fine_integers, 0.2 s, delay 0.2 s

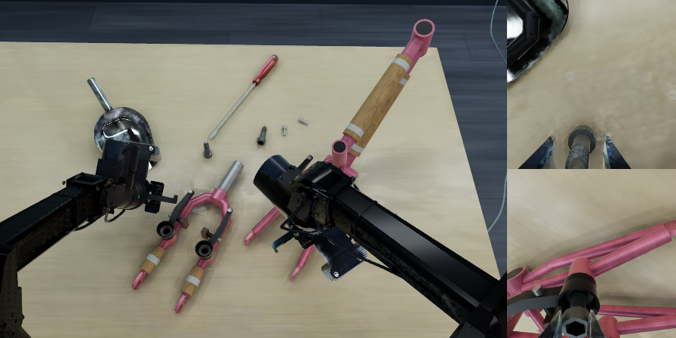R 295 -129 124, 26 -24 -94, -45 83 -34, 19. L 402 218 31, 45 -9 -89, -20 -98 0, 33. Camera -11 -6 849, 50 0 -86, 0 -100 0
29521,-12855,12351,-7526,28126,-4456,1894,40216,21786,3098,29956,-3035,7269,3282

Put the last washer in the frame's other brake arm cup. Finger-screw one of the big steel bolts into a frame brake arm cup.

29933,-13071,11572,-7554,28054,-4288,0,40481,21725,2843,29930,-3032,7351,0
